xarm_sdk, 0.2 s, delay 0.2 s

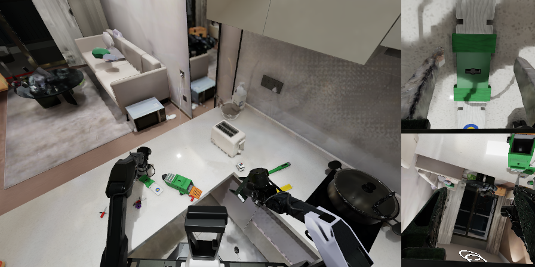R 328 -141 246, 59 45 -67, -73 65 -21, 65. L 470 387 51, 19 28 -94, 83 -56 -1, 76. Camera -50 2 966, 70 3 -72, 4 -100 0
right.set_servo_cartesian([328.2, -141.3, 245.6, -162.9, 45.3, -119.0])
right.set_gripper_position(550)
left.set_servo_cartesian([469.7, 387.2, 51.3, -179.7, -19.8, 55.5])
left.set_gripper_position(636)

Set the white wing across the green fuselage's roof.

right.set_servo_cartesian([328.3, -141.2, 245.6, -162.9, 45.3, -119.1])
left.set_servo_cartesian([470.7, 390.3, 42.3, -179.6, -20.0, 55.0])
left.set_gripper_position(638)
